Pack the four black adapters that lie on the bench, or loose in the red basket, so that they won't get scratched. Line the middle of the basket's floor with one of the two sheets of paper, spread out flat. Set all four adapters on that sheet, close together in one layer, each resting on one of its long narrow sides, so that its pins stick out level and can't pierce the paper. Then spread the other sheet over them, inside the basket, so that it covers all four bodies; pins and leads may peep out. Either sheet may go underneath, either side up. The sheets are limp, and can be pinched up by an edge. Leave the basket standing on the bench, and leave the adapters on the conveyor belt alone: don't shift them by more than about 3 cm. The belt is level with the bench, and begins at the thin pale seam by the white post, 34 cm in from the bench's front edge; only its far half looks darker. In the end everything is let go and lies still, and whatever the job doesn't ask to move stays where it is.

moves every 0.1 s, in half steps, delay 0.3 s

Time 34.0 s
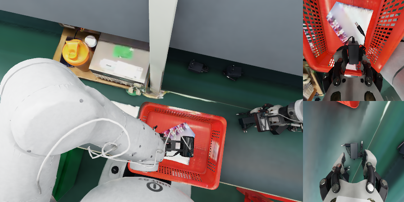C580 R607708267453588493485500599051e610596221 L515701237528596497487500401030e466569261

L510504498
L504502501e493510507
Le491508508
hold
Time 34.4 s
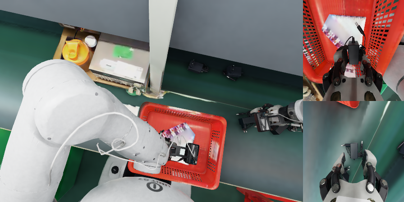C580 R607708267453588493485500599051e610596221 L518704235530595495482500402030e467575263

hold
hold
hold
hold
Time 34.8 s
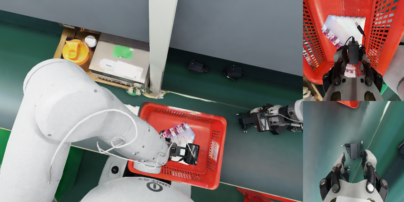C580 R607708267453588493485500599051e610597221 L519704235531595495482500402030e468577264

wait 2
R498512502502498500500 L500512502500506500490
R497522505 L501526504500510500490
R494540503 L498548502500506502490
R496552503 L498562500e505568524
R498548498 L497556496e493568528
R500538498 L497542494
R500524500 L497526496
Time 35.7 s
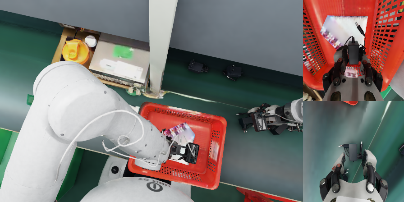C580 R606714268453588493484499599051e610601222 L519712236530595495477502403030e469582265

R500516500 L498520498
R498506502500498500460 L499512496500500500514e493516507
R498502502500498500460 L500504498500500500509e491512508
R498500502500498500470 L500500498498500500507
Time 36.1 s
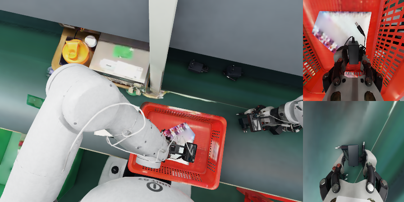C580 R606720267454588493484500599051e609606224 L519718236530595494478501402030e469590268

R500500500500498500480
R500500500500498500480
R500500500502500500480
hold
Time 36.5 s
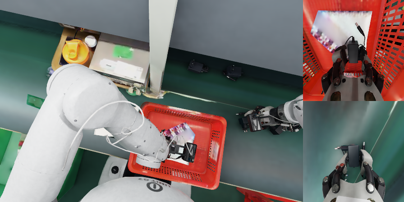C580 R606720267453588492484500599030e609606224 L519718236530595494478501402039e468591269

hold
hold
hold
R498486500 L498484500
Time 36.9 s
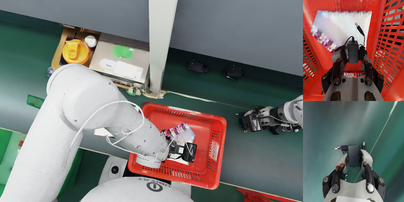C580 R606720267454588493484499599030e609606224 L519718236530595494478500403039e468591269

R496470499 L498468500
R482438491500502498490 L487436507501494506500
R471416485500506498490 L474412513502490510500
R439398477500510502490 L439412534504478522500e435422499
R418394465500512502490 L406422551505468536500e430430495
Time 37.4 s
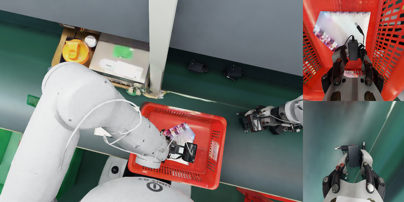C580 R605715266455589493484500599030e610599221 L517713236528596494480500402039e464585269

R402398458501512504490 L387436557504460540504
R398404457502512502490 L383442558501458538500
R388438449502514502490 L370464556499456535506
R376466441500516502490 L366482553496454531500
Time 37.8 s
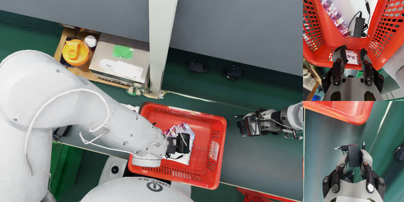C580 R591696260454589496493500600030e612583209 L500697244506600499501499400040e452573268

R370490432498518502490e478456484 L357504542494452524500
R370498432498516500490e477466498 L358518536495452517500e400508507
R376524430496514501490 L354528523498452509505e380516499
R377544434496514501490 L355532510498452500505
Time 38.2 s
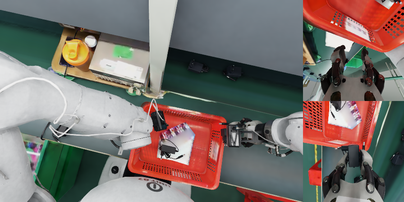C580 R567688251453588504506498600030e611572201 L474693255485599495532500405045e437567267

R390558436496512501490 L353532498503452493505
R398560438494508503490 L354530496510452488500
R428550453494506503490e501566559 L355528486515452483500
R448540463496504503490e502556542 L357528479519454480500
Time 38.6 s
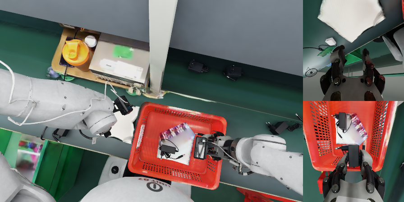C580 R545695240455589510519498598030e609574207 L445699259486599490561501421050e413568262

R469524479 L371524476519458482500e396498396
R480516483 L384522478520460486500e432494415
R493506493 L416516486518470490500
R497502496 L435510490513480495500
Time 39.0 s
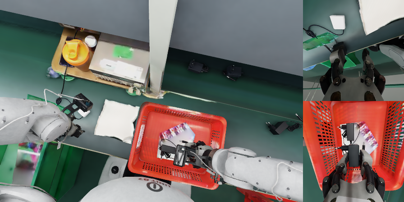C580 R534703234454588511523500597030e609583216 L417705257501600501582500442051e390568248

L464506495507488496500
L475504497504492499500
L490500502
hold
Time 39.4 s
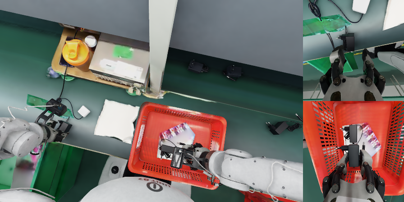C580 R533704233454588511523500597030e608584218 L404708255505599511590500456051e383568239

hold
hold
hold
hold
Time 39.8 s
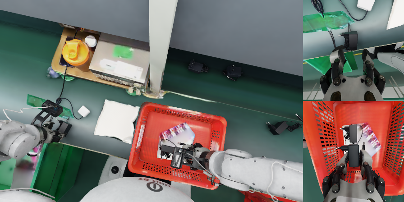C580 R533704233454588511522500597030e608585219 L403708255505599513590500457051e382569239

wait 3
R502514500 L500512500
R504528501498502498490 L500522498502502498500
R505548503 L499540496
R500560502 L499552496
R500554498 L499548496
R499540496 L502536498
R500524500e503528504 L500524498
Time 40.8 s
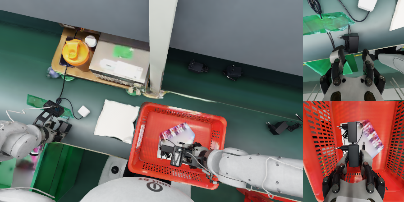C580 R533712234455589510523500597030e607590222 L403714255507599514590500456051e379574239

R500518500e504522501 L502516498
R500510500500500502514 L500508498498502502460
R500504500500500502510 L500504500498502500460
R502500502500500500508 L500502500500500500469
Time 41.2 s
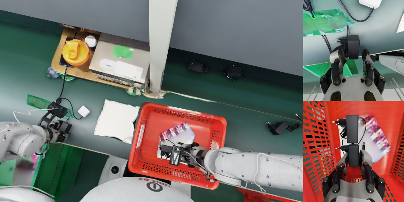C580 R533718233455589510523501597030e607596225 L403720255507599513590500457051e376581239

L500502500500500500479
L500500500500500500479
L500500500500500500479
L500502500
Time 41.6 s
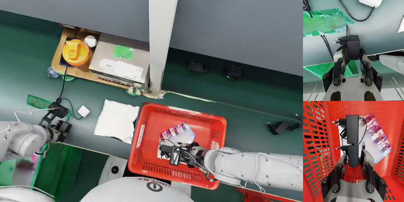C580 R533718233454588510522501597039e607596224 L403720255506599513590500456030e376581239

L500502500
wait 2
R500486500 L502484500
R500470500 L506468501
R511440502500498500500 L535446512500512500490
R524418506502494498500 L563434520498522498490
R561414523503486493500 L603438535497532496490
R594420533502480491500e523418400 L627450544497540496490
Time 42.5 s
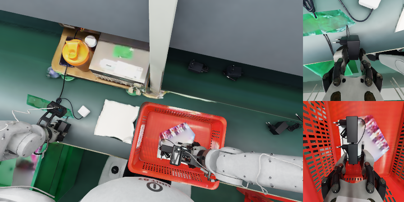C580 R534713233454589508522502598039e608591220 L404715256506599512589500454030e378576240

R621432544504478489500e521436398 L641454546497544496490
R627440546506476489500 L643454541498546498490
R636462547506474487506 L645454535498546498490e538518560
R637484546504474487506 L645456531498546498490e560510568
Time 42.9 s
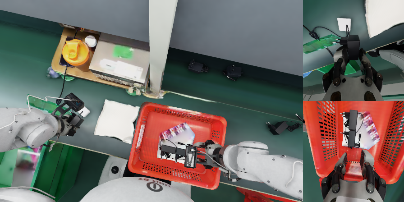C580 R550697236458591501507502600039e611577206 L426704263509599507575498434030e384572244

R639508542504474487507 L645454523498544498490
R638520540504472487500 L643454515498544498490
R635530535502472489500 L645458502500544498490
R633532535504474489500 L644462496500544500490
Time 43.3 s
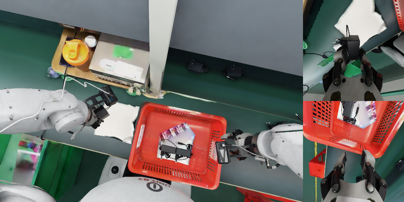C580 R577693244466594495485500599046e613574198 L454694269511599502551496414030e396573256

R633532535504474489500 L645478480500542500490
R633532535504472487500e492526551 L647492471504540499490
R635534533504470487500 L642508454504540499490
R634534531504470489500 L640514446504538497490e623536525
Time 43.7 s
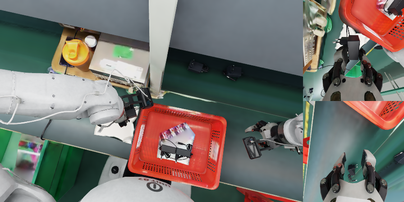C580 R604699251475596492465499594048e615580203 L483687269511599498524495403030e418571266

R623532525504474489500 L632530437502534498490e622550517
R609528524504478489500 L627542432502532498490
R577522518503484493500 L611554431502528498490
R555516512501488496500 L599558436504524497490
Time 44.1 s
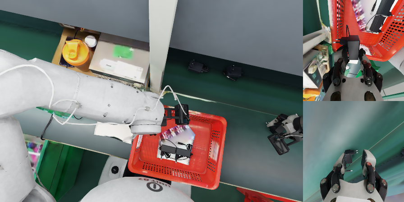C580 R630704258484598491446499584048e613587211 L510690259512599498498498400030e443576270

R530512506502492498500 L572552453502518498490
R520508506 L552540465502512498490
R507504503 L527526482
L516516487500504500490
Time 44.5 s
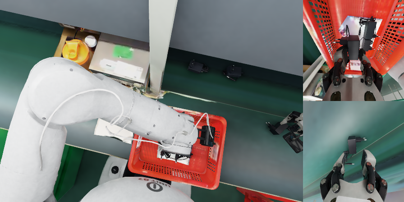C580 R643707260489599492439499579048e613594216 L530700247513599497481500402030e463585269

L506508497
hold
hold
hold
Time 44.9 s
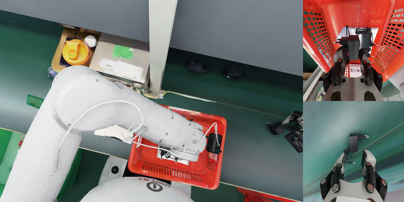C580 R644708261489599492439499579048e613595216 L534704245514599498478501402030e469589268

hold
R498512500500498500500 L500514498
R496524501498496498500 L497528496
R498540498 L497548496
R498550500 L498562498
R500546498 L498554498
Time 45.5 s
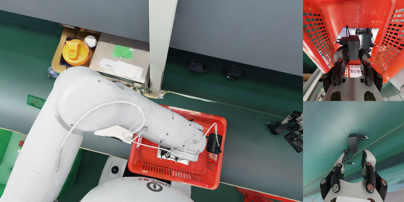C580 R643710261489599491437500578048e613597217 L533707245514599497478501403030e470591268

R502536498 L498538498
R502524500 L500524500
R502516500 L500518500
R500506502500500500462 L500508500500500500514
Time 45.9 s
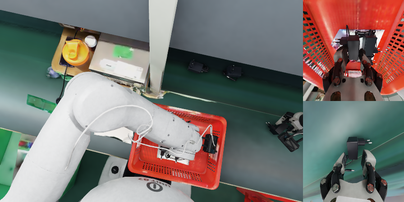C580 R643718261489599491437500578048e612603219 L533716244513599497478500403030e472597267

R500502502500500500462 L500502502500500498509
R500500502502500500473 L500500502500500498507
R500500502502500500480
R500500502500500500480
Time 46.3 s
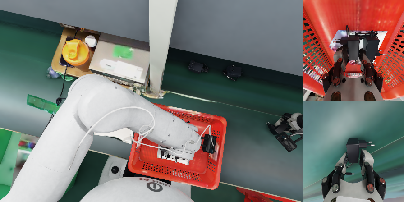C580 R643720260490599490437501577030e612605220 L534718245514599497478501403039e473599267

R500500502500500500480
hold
hold
hold
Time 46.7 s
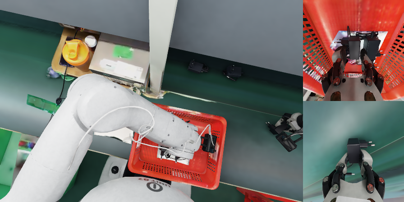C580 R643720260490599490437501577030e612605220 L533718245514599497478501403039e473599267

hold
L500484500
L500468500
L487438509
L475418517
L439422541499502496500
L407436555498502492500
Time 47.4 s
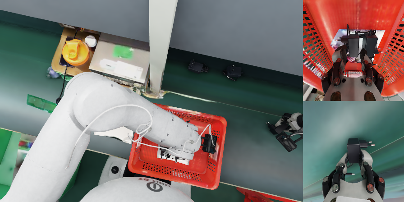C580 R643720260490599490437501577030e612605220 L532713245514599497478500403039e468594268

L379448556498500492500
L372450545498500492500
L365458528498500492505
L363462517498498492505
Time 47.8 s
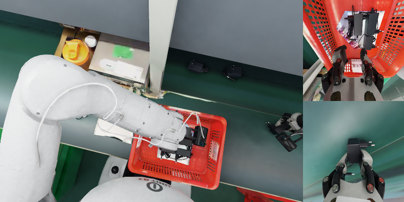C580 R643720260490599490437501577030e612605220 L516700254519598495476500403039e450581271

L360488493497498494505
L362508480499498494500e359500465
L373548466497498494500e386532478
L388576461495498495500
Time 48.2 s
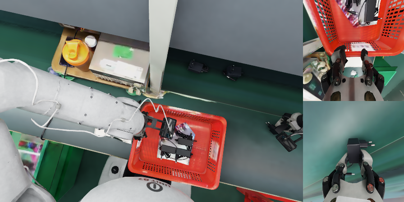C580 R643720260490599490437501577030e612605220 L489693258524597495475501403044e423574269

L405590462495498497500
L420590465
L442576477
L458564484496498501500e487552509
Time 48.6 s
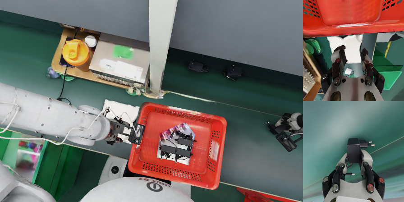C580 R643720260490599490437501577030e612605220 L467706251529596493474501403045e406579266

L478544494e489540504
L485534497
L494522501
L496518503
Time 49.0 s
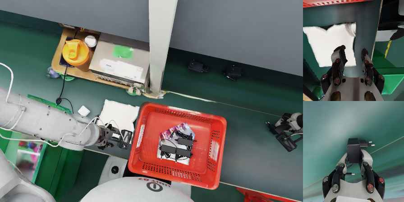C580 R643720260490599490437501577030e612605220 L458718247529595492475499403045e403588268

R498484502 L499510504
R496468501 L501504504
R473442497500508500490 L501500506
R447424492500514500490 L501500506
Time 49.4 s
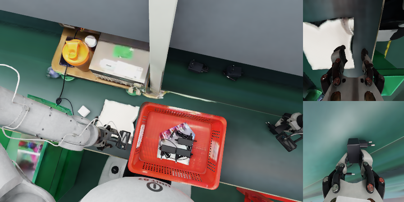C580 R643720261489599491436500577030e612602219 L457722247529595491475499403045e403592269

R407422494502520502490 L501500506
R380428491502524502490 L501500506
R363432486501526504490 L501500506
R365432488500526502490e507446440 Le511494506
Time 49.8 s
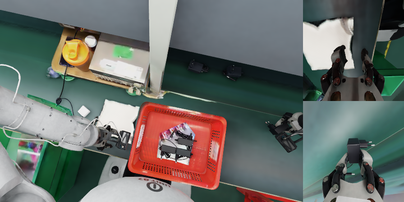C580 R633708260490599492444501583030e613590214 L457722247529595491475499403045e403592269

R366434490502524502490e502454447 Le513494506
R362436490503524504490
R361450486500526502490
R358464485500526502490e460448514
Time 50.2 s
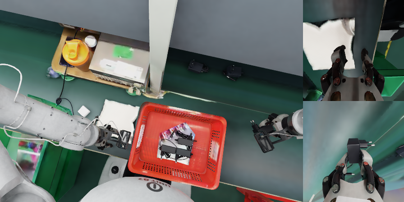C580 R607695257488599494462501593030e612577205 L457722247529595492475500403045e404592269

R356480481500524500490e445444539
R362492480500526498490
R359510479498526500490
R361524478498524498490
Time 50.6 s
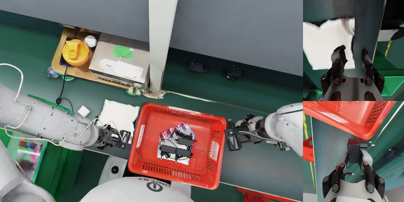C580 R578688255486599499483499599030e607570205 L457722247529595492475499403045e404592270

R361540476498524498490
R363550476498524500490e451548593
R373554474496520501490e458564588
R377552477496520503490
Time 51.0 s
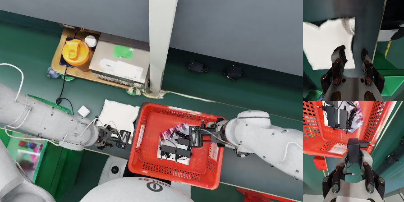C580 R551691253487599503505498600030e595567219 L457722247529595492475499403045e405592270

R407542484498514502490 Le511496504
R437534488498508502490 Le511496506
R464522495
R479514498498502500490
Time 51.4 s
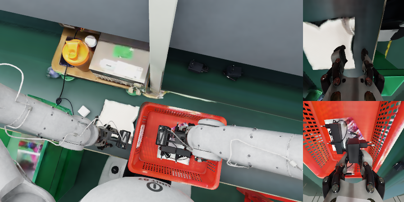C580 R528701249487599504520499598030e585576233 L457722247529595492475499403045e405591270

R490506500
R496504503
R498502502e508506500
hold
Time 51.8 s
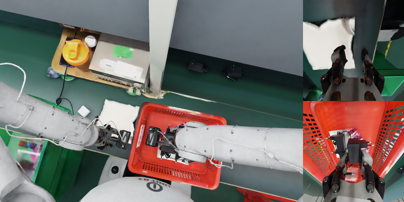C580 R523704248487599503522500597030e581581238 L457722247529595492475499403045e406591270

hold
hold
hold
hold
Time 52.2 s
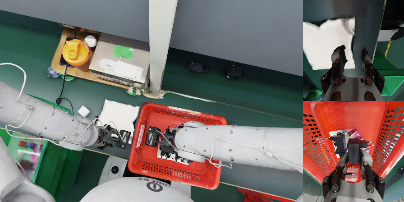C580 R523704248487599503522500597030e582582238 L457722247529595492475499403045e406591270

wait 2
R500514500
R498528500500502502490
R500548498
R501562496
R503554495
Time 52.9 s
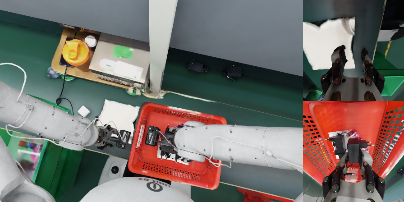C580 R523707249486599504523499597030e581584239 L457722247529595492475499403045e406591270

R501540496
R500524498
R502518498e505522503
R502510498500498500514e508514500
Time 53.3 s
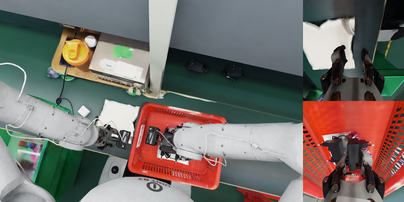C580 R523716249486599504523499597030e580591242 L457722247529595492475499403045e406591270

R500504498500500500510
R498500500500500500507
hold
hold
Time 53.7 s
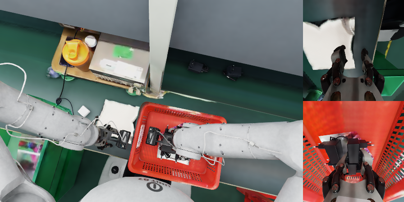C580 R523719248486599504523499597039e580593243 L457722247529595492475499403045e406591270

hold
L502508502502498498500
L503514504
L502516500
L504512501500498498500
L504506499500498498460
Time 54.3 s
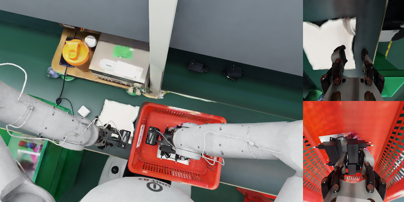C580 R523719248486599504523499597039e580593243 L457723248530595493476500403045e406592270

L502502500500500500460e511500504
L500502490498502500467e511500504
L498502490498502500478
L499502496498500500484
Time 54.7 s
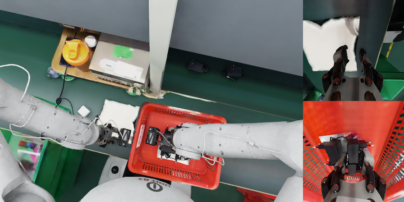C580 R523719248486599504523499597039e580593243 L458724249531595494477502403023e407594271

L500502502500500500491
L501502504500500500492
L501500504502500500492
L501500504502500500492
